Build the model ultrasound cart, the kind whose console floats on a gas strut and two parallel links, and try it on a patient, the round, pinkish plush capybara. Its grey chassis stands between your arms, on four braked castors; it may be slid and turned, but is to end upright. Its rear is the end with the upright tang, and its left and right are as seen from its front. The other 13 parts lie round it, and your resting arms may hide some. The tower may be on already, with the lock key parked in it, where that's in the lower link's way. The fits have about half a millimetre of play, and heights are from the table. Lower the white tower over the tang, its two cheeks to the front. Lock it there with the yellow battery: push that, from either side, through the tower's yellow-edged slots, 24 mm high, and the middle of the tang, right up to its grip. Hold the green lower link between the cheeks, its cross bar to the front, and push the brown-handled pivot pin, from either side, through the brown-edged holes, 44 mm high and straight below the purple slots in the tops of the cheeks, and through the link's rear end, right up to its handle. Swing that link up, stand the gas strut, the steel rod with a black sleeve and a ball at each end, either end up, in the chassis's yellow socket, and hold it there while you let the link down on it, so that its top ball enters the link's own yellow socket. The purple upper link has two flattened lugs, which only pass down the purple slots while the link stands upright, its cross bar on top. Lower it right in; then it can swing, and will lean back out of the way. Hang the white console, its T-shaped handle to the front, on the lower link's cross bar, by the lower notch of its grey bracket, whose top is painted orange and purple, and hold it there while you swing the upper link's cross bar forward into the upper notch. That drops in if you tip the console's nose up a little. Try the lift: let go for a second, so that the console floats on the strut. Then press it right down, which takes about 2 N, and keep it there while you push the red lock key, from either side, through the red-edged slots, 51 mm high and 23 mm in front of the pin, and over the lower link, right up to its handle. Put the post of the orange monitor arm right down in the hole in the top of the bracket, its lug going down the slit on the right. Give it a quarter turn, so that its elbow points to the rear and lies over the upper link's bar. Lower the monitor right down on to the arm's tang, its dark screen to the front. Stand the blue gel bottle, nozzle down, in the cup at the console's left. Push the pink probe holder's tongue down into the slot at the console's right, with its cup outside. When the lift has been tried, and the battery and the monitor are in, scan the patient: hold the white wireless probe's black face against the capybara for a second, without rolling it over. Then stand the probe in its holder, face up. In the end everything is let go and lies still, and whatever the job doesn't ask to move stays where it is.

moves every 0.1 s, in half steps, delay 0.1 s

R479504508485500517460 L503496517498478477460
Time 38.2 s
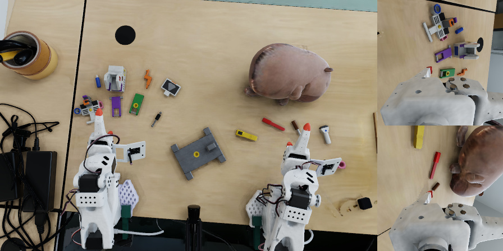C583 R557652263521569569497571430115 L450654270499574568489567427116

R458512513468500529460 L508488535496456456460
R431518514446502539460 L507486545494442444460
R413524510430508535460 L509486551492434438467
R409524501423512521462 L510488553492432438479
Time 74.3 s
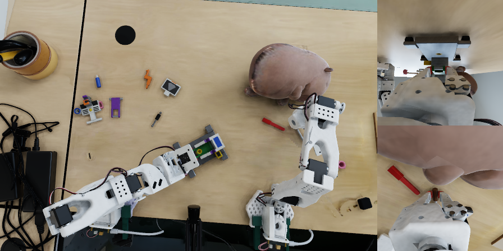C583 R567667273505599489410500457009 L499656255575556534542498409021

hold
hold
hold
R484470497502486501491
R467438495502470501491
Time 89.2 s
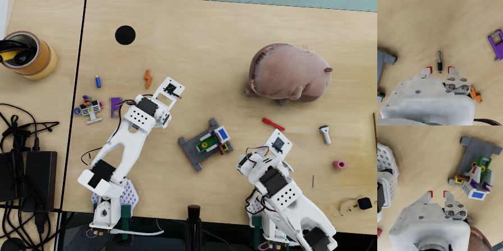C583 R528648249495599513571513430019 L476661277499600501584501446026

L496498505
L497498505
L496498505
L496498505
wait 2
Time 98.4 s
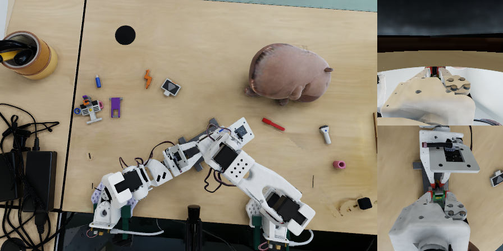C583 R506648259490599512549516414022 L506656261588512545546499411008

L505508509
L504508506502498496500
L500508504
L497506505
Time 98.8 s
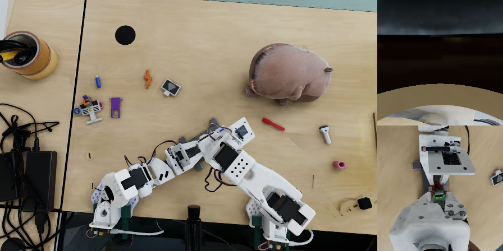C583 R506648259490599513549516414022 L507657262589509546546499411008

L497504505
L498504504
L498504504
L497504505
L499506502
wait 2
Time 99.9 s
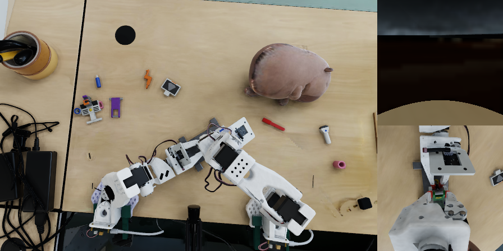C583 R506648259490599512549516414022 L507658262588510546546499411008

R489508495 L495498496
R488510492496498498500 L495498497
R488512492495498496500 L495500496
R489518490494498495500 L499496497
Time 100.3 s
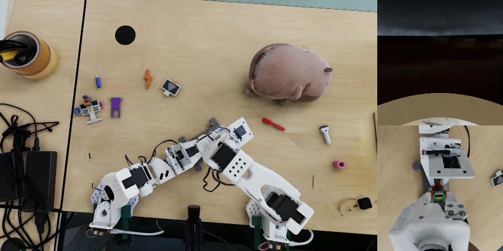C583 R505649259491599511549514414022 L507658262588511546546499411008

R492520489494498495500 L503494499501500498500
R494514493 L503496499
R490514493 L502496501
R488518492 L504494502
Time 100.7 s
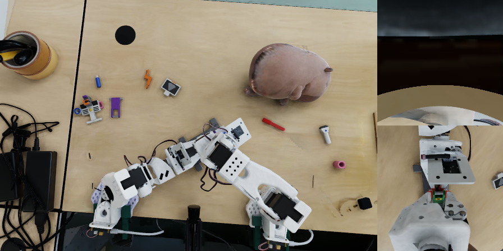C583 R505650259491599510549513414022 L507658262588511546546499411009

R490518493 L504494500
R492514494 L503492499
R492512494 L503492499
R494512495 L503496499
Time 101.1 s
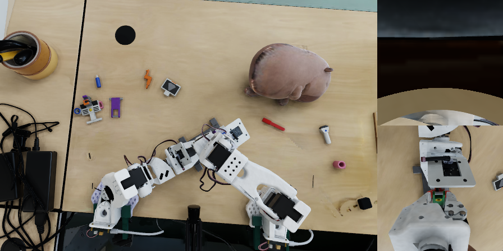C583 R505650258491599510549513414022 L506658262588512546547499411008

R494510495
R494510493
R494508495
R495508496
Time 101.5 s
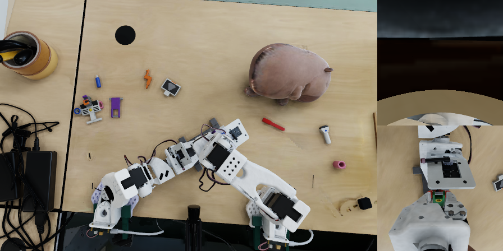C583 R504651258492599510549513414022 L506658262588513546546499411008

R497504496
hold
hold
hold
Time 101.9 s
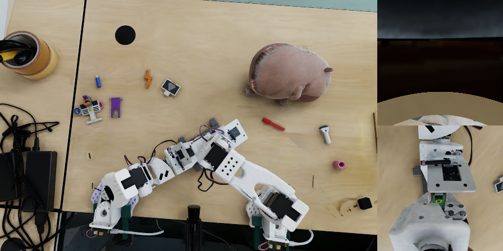C583 R504652258492599510550512414022 L506658262588513546546499411008

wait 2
L500498496500502500512
L500500491500504500512
L499502493499502502509
R501496503 L496504503
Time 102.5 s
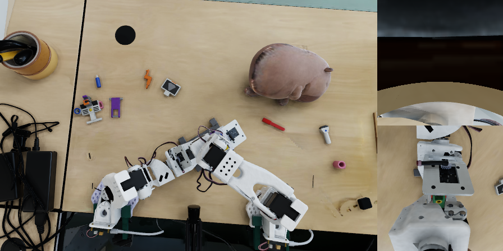C583 R503652258492599509551512415021 L507658260589512543544499410019

R502496501 L485504499498498513500
L474506494497498525500
L467504495496496531500
L465504499496496531500
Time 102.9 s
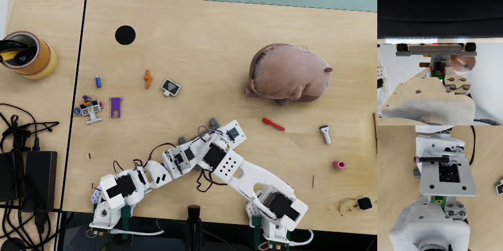C583 R503652258492599509551512415021 L504656259588522543543502410019

L475506501497496521500
L481492511493492519500
L481492513491490518500
L476474517493488519500
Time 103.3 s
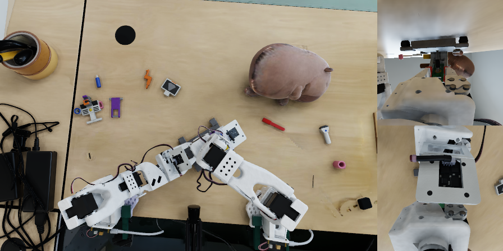C583 R503652257492599509551512415021 L501654259584533543544504410019

L481490513493490519500
L490492511499494506500
L494502508
L495504506
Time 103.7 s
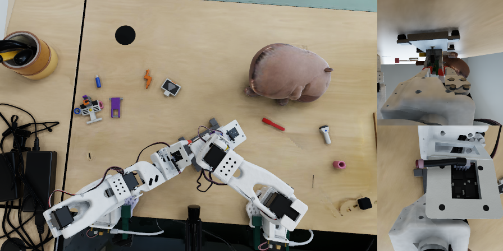C583 R503652257492599509551512415021 L499653259580541544546505411019

L495504506
L495504506
L494504508
L497504505
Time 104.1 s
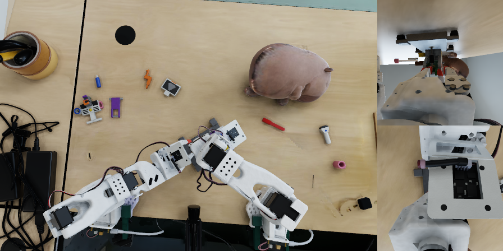C583 R503652257492599509551512415021 L498653260579541545547505412019

L499504502
hold
hold
hold
R505498503498502499511 L463508509491486514519
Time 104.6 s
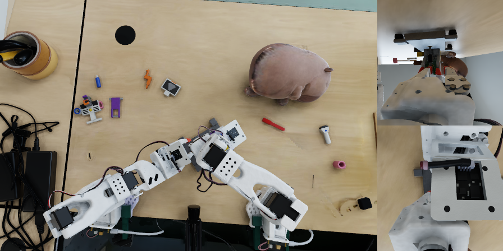C583 R503652257492599509551512415021 L498653260579541545547505412019

R510492502498504499511 L428516517482472529519
R507494503500504500508 L400512523489472557513
R504498502 L383516526494482583500
R504474502508502511500 L390508525492504591500
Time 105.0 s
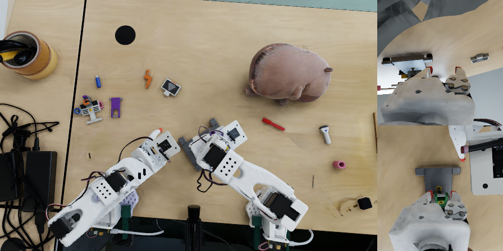C583 R504652257494599508551510414031 L478656265546572552557521420038

R504454500516502518500 L396520519476526597500
R538462500519506520500 L411520511468550587500
R572482501521510517500 L426514507466568568500
R585488503524516514500 L447510508471584551500
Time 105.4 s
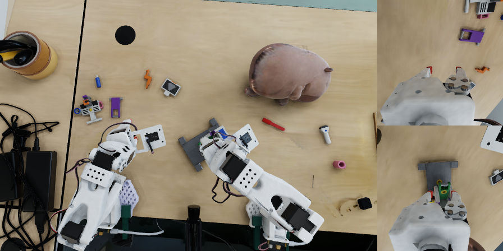C583 R512646256483597519545525414031 L459659268506595529505529404038

R585492503524522509500 L464510510474592536500
R572494501522522506500 L476508509478598527500
R560496500518522504500 L480506508482598520500
R533496500511512501500 L482504509482600516500
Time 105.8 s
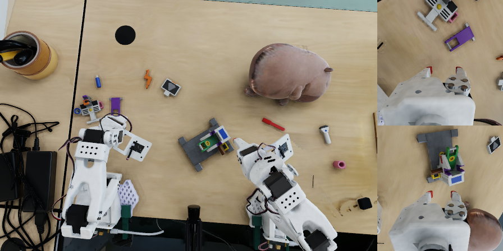C583 R527645257482591537529541413031 L454660270499599513434509426038

R512498499 L480504510481602511500
R504498502 L480506508483596507500
L483506507482590505500
R504498502 L491502505488550501500
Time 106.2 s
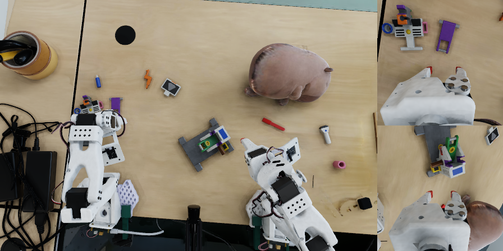C583 R528645257482591538528542413031 L450661272497600502401498490038

L497502501496510500500
hold
hold
hold
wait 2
